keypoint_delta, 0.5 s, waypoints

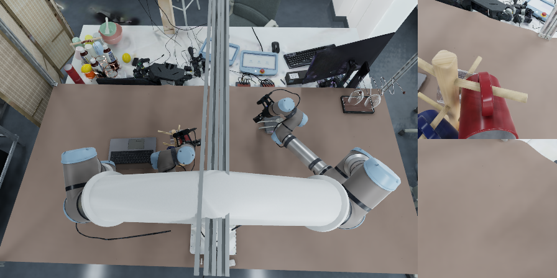R 297 1516 854, -35 89 28, 72 6 70, 88. L -132 1350 587, -6 83 55, 95 -13 30, 88. Camera 1634, -1 91 42, 100 1 0

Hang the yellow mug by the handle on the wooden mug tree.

R500500500 L347505407451513504507526417
